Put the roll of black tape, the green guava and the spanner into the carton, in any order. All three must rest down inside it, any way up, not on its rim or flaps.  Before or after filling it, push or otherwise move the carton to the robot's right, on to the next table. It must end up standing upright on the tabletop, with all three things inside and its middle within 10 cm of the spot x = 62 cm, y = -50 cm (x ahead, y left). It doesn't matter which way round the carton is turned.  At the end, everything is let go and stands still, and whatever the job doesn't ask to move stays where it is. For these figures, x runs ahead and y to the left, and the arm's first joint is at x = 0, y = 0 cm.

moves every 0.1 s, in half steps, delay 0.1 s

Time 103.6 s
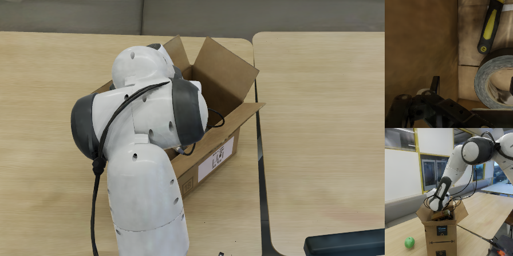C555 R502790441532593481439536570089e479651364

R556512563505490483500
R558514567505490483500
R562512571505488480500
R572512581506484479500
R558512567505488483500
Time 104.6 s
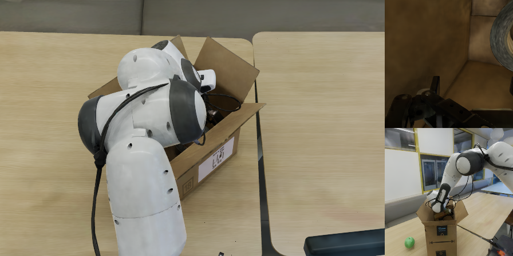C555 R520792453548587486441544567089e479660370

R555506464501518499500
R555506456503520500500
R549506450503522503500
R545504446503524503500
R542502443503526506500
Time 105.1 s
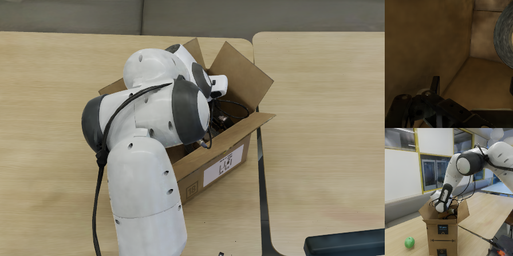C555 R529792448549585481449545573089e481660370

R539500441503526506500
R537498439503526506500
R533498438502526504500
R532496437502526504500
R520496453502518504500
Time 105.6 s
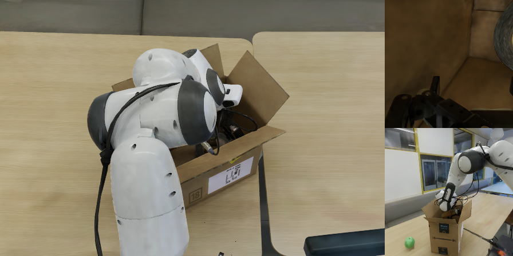C555 R537793439545585474460545580089e483658369

R510496466502512504500
R479472481508510518500
R456448489514512529500
R435424494520514543500
R421404497523512552500
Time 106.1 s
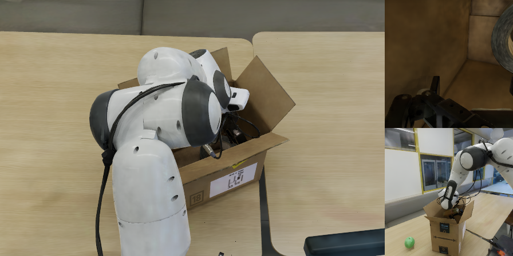C555 R536790435538588473465541584089e486654366

R418392497525510553500
R421388494525508553500
R422378487517506538500
R423368480511502524500
R423358477505500513500
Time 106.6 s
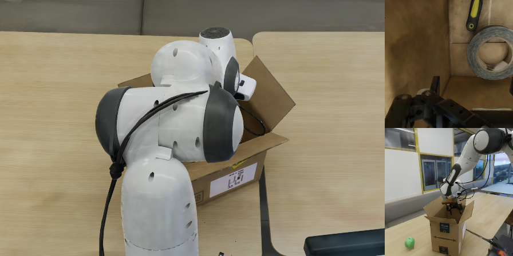C555 R523771435511598482463521590089e492639352

R423354475503498508500
R445394479503500506500
R468440484
R487478488
R497500492
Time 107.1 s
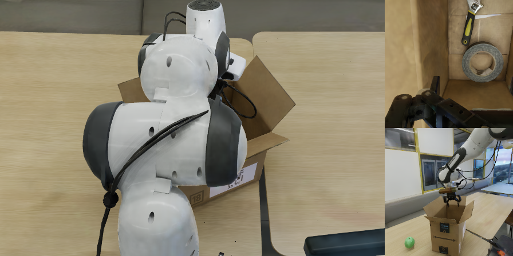C555 R513750433507599484460517590089e491630338

R498506496
hold
hold
R499498504
R499498504
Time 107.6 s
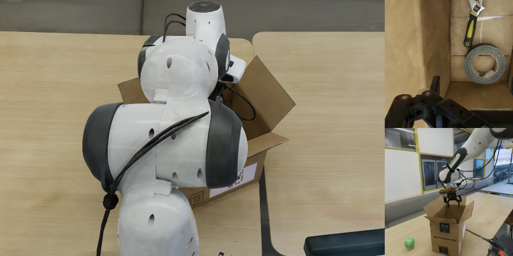C555 R513750431506598483461518590089e491630337

R499498504
R500498506
hold
hold
hold
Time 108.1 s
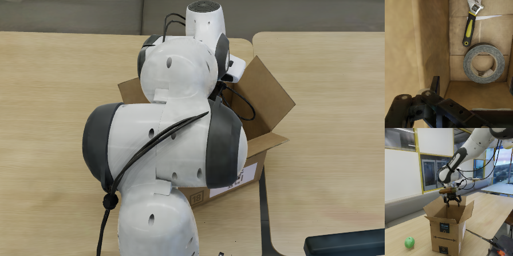C555 R512750432507599484461517591089e491630337

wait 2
R474488492
R447474486501500499500
R437470482
R425466474501498493500
R424466467502498489500
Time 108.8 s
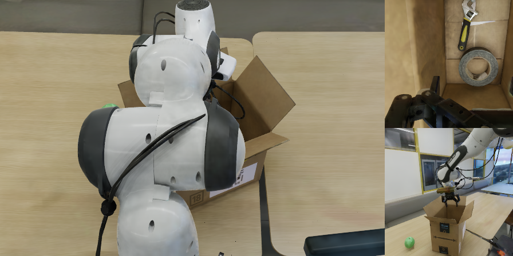C555 R505748432507599486461515591089e490629335

R419466463502498486500
R436474466501498487500
R436474466501498487500
R436474466501498487500
R429474464501498487500
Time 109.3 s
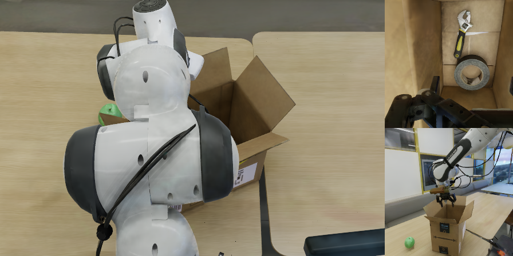C555 R490742429515598490461515591089e487626327

R444478469500500489500
R441476470500500489500
R438476470501500487500
R430474470501498487500
R444478472500498489500
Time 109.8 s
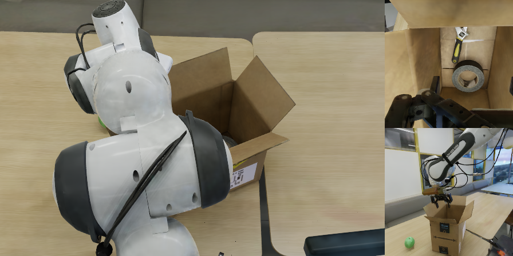C555 R476738425522597494460515591089e485625323

R441478472500500489500
R440476474500500489500
R430474473501500487500
R444478478500500489500
R438478481501500487500
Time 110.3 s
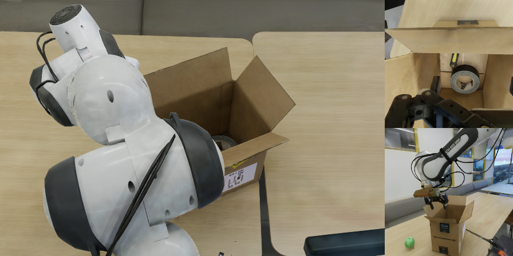C555 R462735421527596497460514591089e483624320

R436480484499500486500
R426480483501498484500
R439484487499498486500
R437506491502498483500
R438526494502498480500
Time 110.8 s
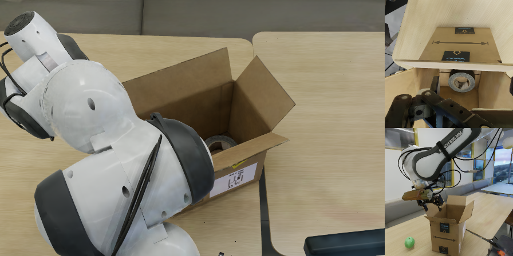C555 R448731416534594501459514590089e480624319

R429542494503498476500
R445538498499500480500
R466556504499500480500
R489574512499500480500
R502590515502500477500
